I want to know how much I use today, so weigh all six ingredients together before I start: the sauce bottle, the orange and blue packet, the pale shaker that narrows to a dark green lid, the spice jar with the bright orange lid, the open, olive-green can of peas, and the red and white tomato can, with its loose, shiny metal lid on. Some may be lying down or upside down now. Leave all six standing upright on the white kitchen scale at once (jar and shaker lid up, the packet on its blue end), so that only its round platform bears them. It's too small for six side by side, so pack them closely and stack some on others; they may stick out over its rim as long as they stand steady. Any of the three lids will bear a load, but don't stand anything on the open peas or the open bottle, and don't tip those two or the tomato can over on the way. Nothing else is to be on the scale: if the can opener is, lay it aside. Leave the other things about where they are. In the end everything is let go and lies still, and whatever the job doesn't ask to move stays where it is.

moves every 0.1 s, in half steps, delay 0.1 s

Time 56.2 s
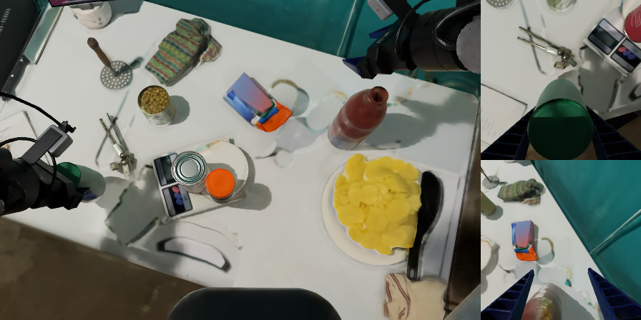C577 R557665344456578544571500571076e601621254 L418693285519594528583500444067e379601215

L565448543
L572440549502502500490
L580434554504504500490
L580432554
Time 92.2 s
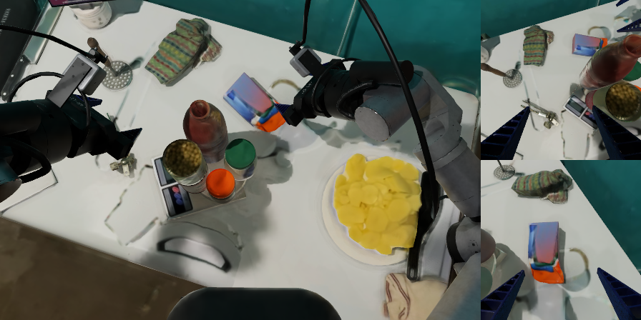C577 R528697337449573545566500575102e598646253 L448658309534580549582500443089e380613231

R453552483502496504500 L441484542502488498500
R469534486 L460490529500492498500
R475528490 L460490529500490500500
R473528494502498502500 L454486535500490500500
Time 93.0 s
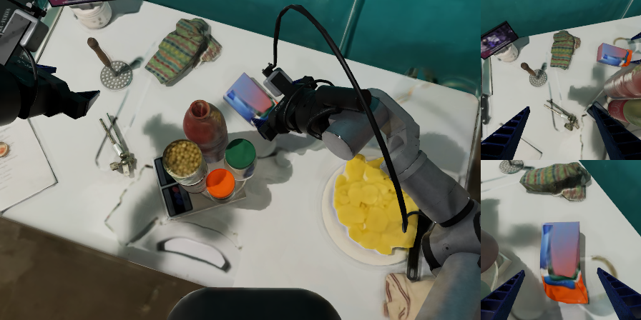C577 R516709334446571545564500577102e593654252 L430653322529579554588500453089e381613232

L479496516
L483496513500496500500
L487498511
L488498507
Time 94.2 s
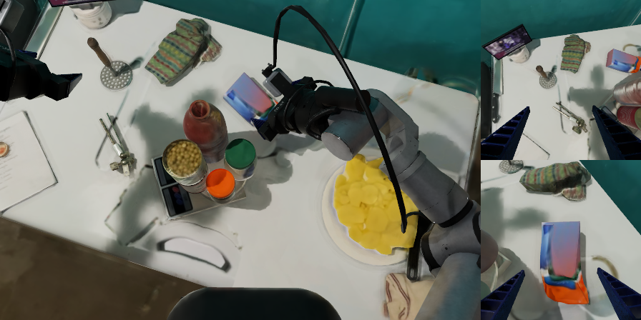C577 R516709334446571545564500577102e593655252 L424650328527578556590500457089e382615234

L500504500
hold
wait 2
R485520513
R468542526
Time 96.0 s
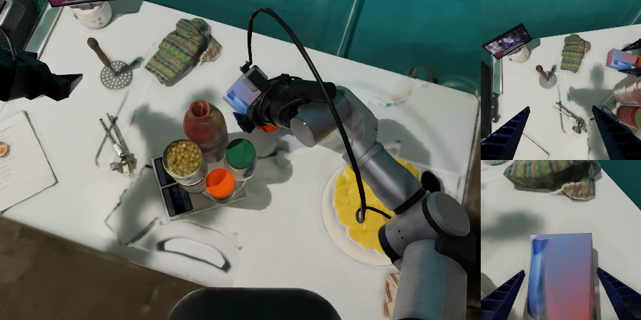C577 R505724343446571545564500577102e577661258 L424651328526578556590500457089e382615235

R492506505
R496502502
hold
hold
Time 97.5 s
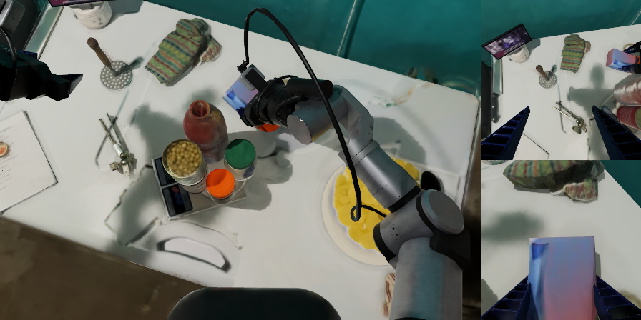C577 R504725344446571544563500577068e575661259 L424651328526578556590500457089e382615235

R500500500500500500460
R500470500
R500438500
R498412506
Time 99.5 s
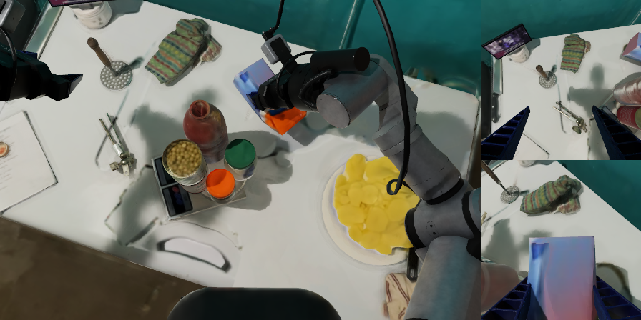C577 R512696339446574540576523561067e586649260 L424651328526578556590500457089e382615235

R527438484477522516490
R525444484477524516490
R523448484479524514490
R515454483479522514490
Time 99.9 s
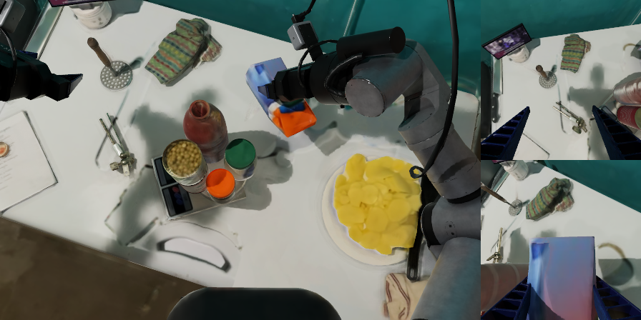C577 R518685335445575537582541540067e590644259 L424651328526578556590500457089e382615235

R513458483479522516490
R509466481477522516490
R507472481477524514490
R503480480477524514490
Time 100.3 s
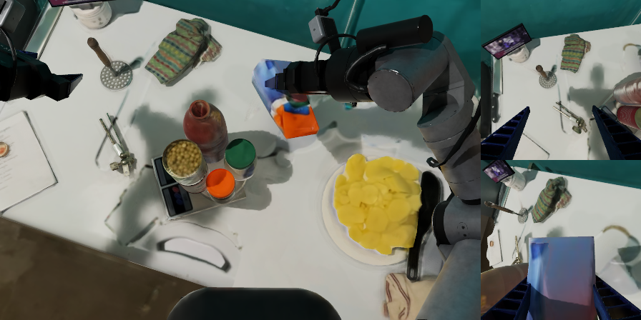C577 R520677330443575533581556514067e593641258 L424651328526578556590500457089e382615235

R498482478477522516490
R494490478475522516490
R492492478475522514490
R490494477477522514490
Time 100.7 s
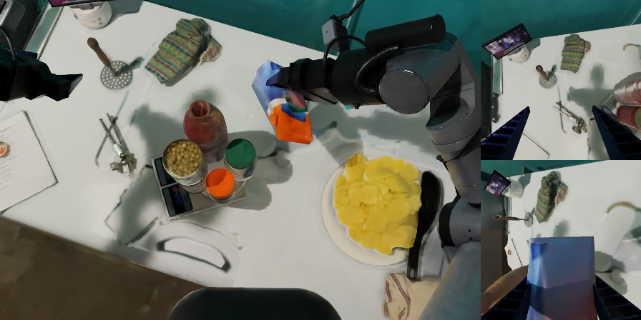C577 R519674326440574530576565493067e595641257 L424651328526578556590500457089e382615235

R490492479477524514490e505516490
R490494479477524516490e503518490
R488492479477522516490
R490494477477522516490
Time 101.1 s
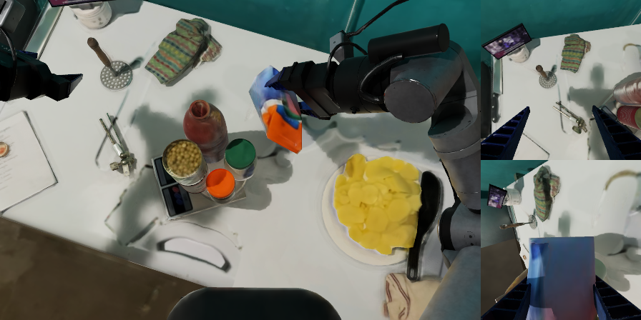C577 R518673322438573528565568468068e596644255 L424651328526578556590500457089e382615235

R490492479477522516490
R490496477475522514490
R490494479477524514490
R490492479477524516490
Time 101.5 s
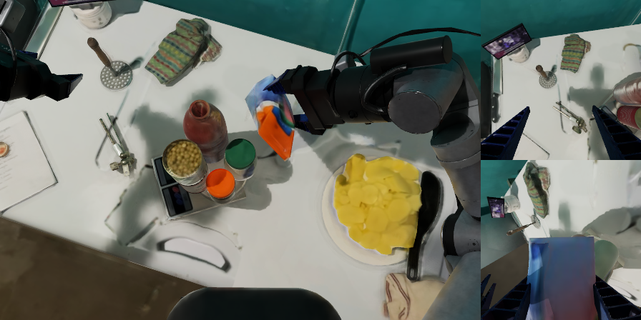C577 R515671317434571526548566442068e598646252 L424651328526578556590500457089e382615235

R490492477477522516490
R490494479477522516490
R490494479477522516490
R490494477477524514490
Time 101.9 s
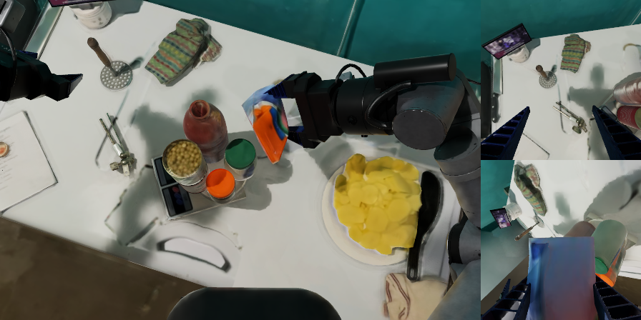C577 R514670313431568526531560426068e601647249 L424651328526578556590500457089e382615235

R490492477477524514490
R490492477477522516490
R490494479477522516490
R490494479477522516490
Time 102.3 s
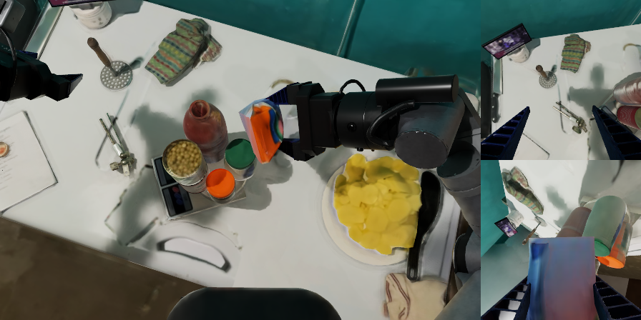C577 R512669308428565526508545411068e604649244 L424651328526578556590500457089e382615235

R490494479477522514490
R490494479477524514490
R490492479477524516490
R490494477477522516490
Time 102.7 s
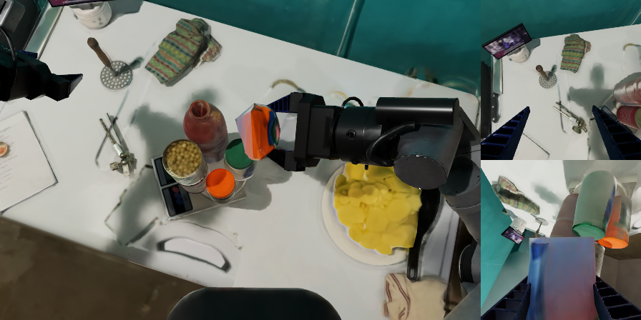C577 R510668303426562528488528405068e606650240 L424651328526578556590500457089e382615235

R490494477477522514490
R490494477477522514490
R490492479477522516490
R481508483481520513490
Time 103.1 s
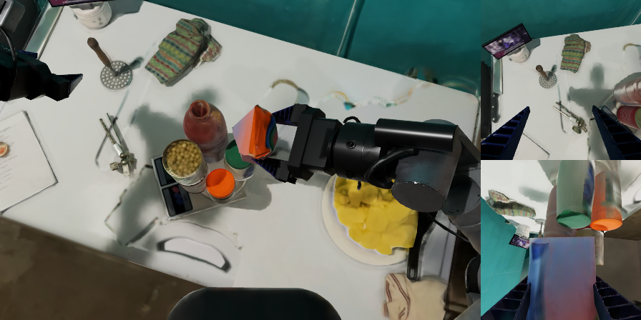C577 R508666299425559530469508405068e608652236 L424651328526578556590500457089e382615235

R471524490485516509490
R469532492490506507490
R476528498
R482524503
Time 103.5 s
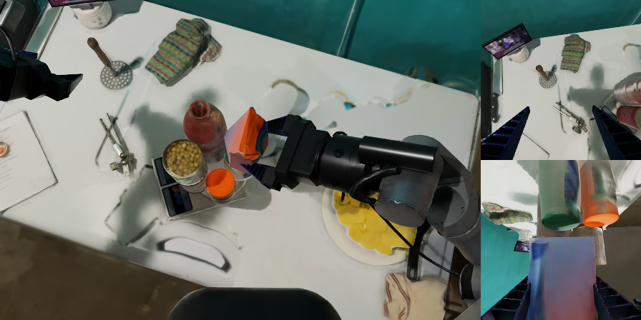C577 R503672297424558531463501407068e607655235 L424651328526578556590500457089e382615235

R486520505
R488516503
R492510503
R496508502
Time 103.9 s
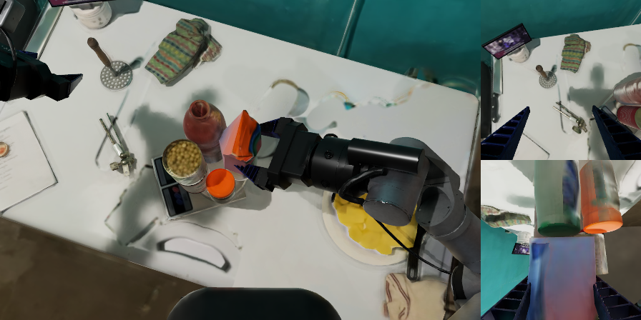C577 R501675298424558531463500407068e606657235 L424651328526578556590500457089e382615235

R496512502
R494514502
R494514502
R496510502
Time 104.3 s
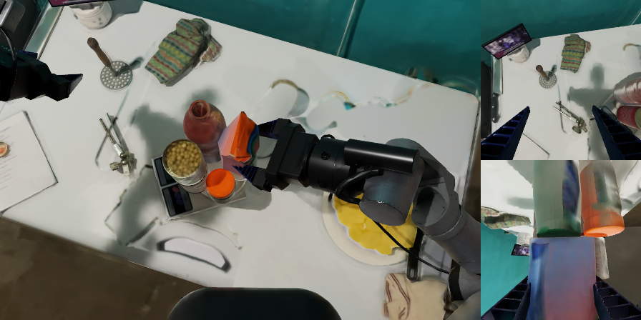C577 R500677298424558531463500407068e605658235 L424651328526578556590500457089e382615235

R498506502
hold
hold
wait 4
R500500500500502500525
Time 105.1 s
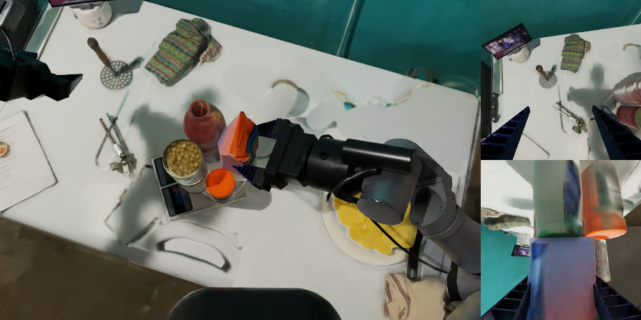C577 R500678298424557531462500407068e605659235 L424651328526578556590500457089e382615235

R500498500500500500525
R498498496500500500520
hold
hold
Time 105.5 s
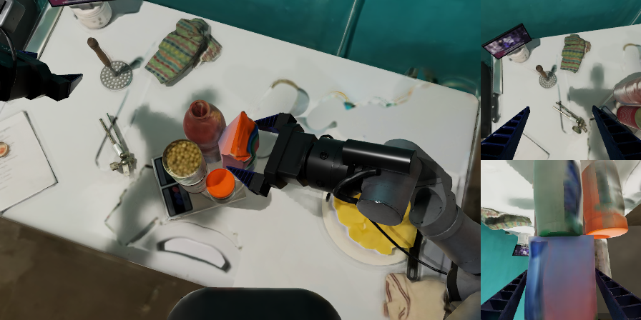C577 R500677299424557532461500408090e605659234 L424651328526578556590500457089e382615235

hold
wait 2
R527482488
R553464478
R563460480
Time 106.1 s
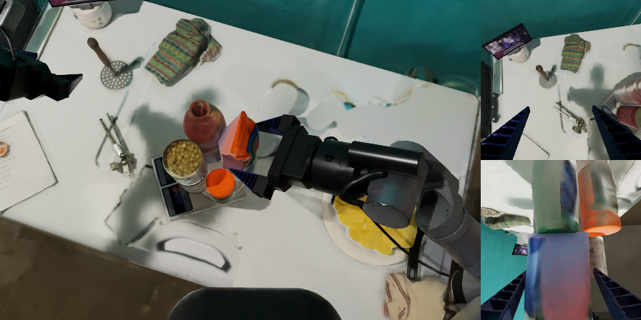C577 R503675297424557531462500408090e607657232 L424651328526578556590500457089e382615235

R561466478
R561470478
R563476478
R559484480
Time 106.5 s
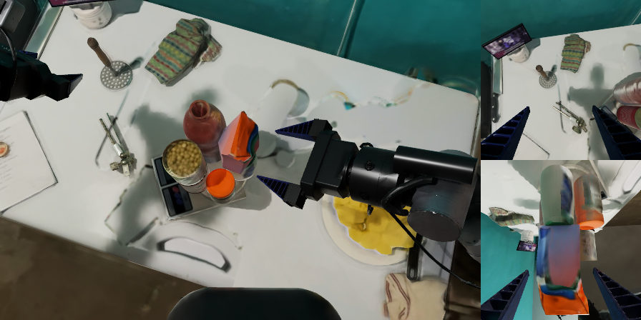C577 R517667291424557531462500407090e615650222 L424651328526578556590500457089e382615235

R551488482
R539490485
R531494490
R527496490
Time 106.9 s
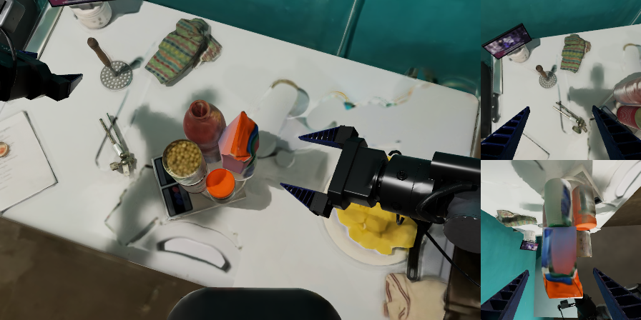C577 R525665288424557531462500408090e617648214 L424651328526578556590500457089e382615235

R524496492
R520496497
R516498497
R514498497
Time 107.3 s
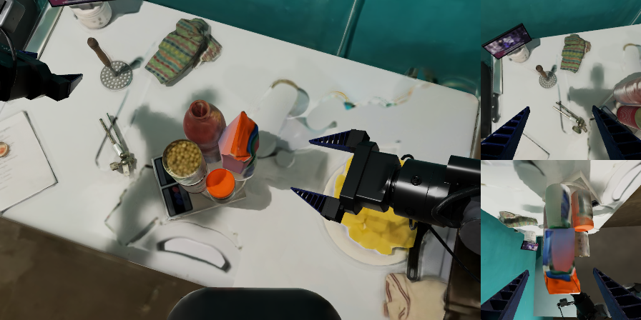C577 R529664286424557531462500408091e618648211 L424651328526578556590500457089e382615235

R514498497
R514498497
R512498497
R506498500
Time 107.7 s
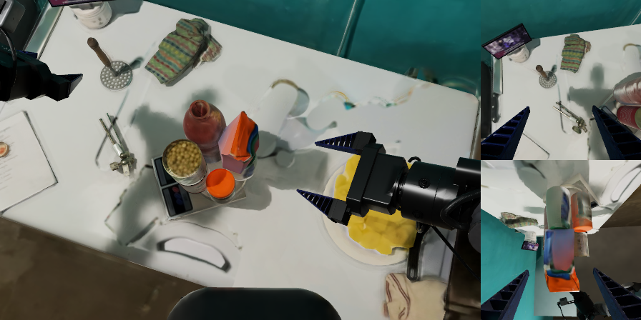C577 R531664285424557531462500408091e618648209 L424651328526578556590500457089e382615235

hold
hold
hold
hold
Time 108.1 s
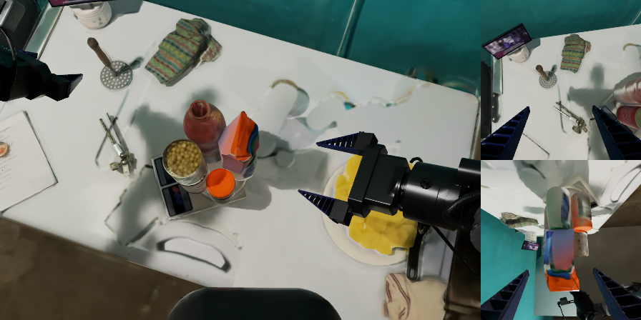C577 R531664285424557532462500408091e618648208 L424651328526578556590500457089e382615235

hold
hold
hold
hold
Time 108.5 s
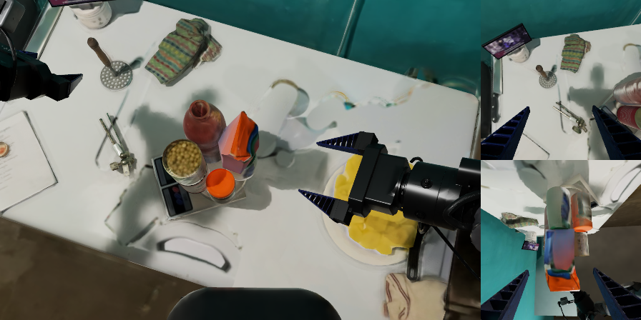C577 R531664285424557532462500408091e618648208 L424651328526578556590500457089e382615235

hold
hold
hold
hold
